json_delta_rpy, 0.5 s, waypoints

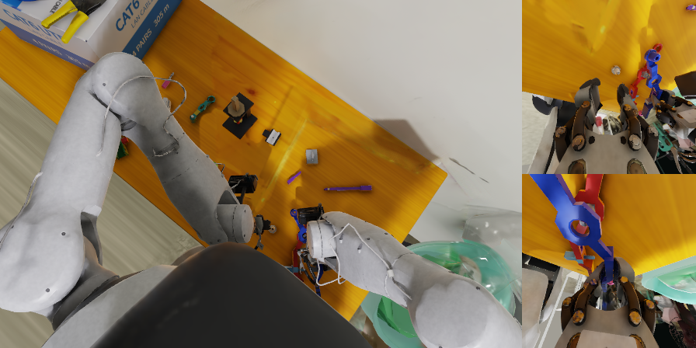R 288 -94 53, -12 -12 -99, 72 -70 0, 13. L 257 91 88, 25 -14 -96, 59 -76 26, 28. Camera 182 20 1039, 19 16 -97, 63 -78 0

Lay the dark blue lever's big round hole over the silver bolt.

{"right": {"position": {"x": 0.4, "y": 1.1, "z": -15.4}, "rotation": {"roll": 0.0, "pitch": 0.5, "yaw": -0.6}, "grip": 0.07}, "left": {"grip": 0.24}}
